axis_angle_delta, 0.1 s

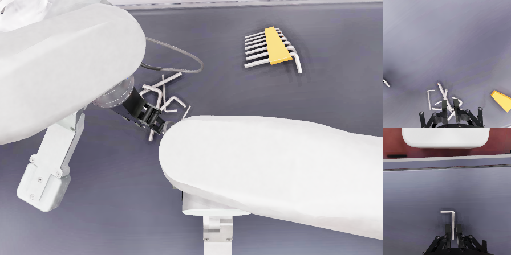R 361 0 26, 0 0 -100, 2 100 0, 10. L 466 108 62, 0 -6 -100, 49 87 -5, 11. Camera 287 4 720, 24 4 -97, -1 -100 -4

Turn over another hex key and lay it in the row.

right position: 0.0 0.0 0.8; rotation: -0.56 -0.46 0.69 0.4; gripper: 1.0
left position: 0.0 0.2 -0.1; rotation: 0.97 -0.07 -0.22 2.1; gripper: 1.0
